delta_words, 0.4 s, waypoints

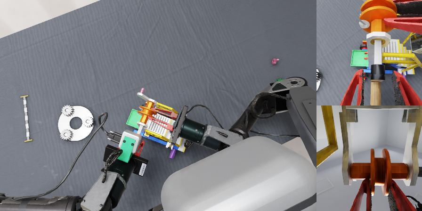R -10 652 129, -93 1 37, -37 0 -93, 19. L -63 656 53, 25 71 66, 93 0 -36, 29. Camera 923, 0 97 23, 100 0 0

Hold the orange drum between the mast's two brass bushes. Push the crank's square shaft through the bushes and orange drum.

R right 0 close 19 L down 3 away 3 tipaway 0 close 29
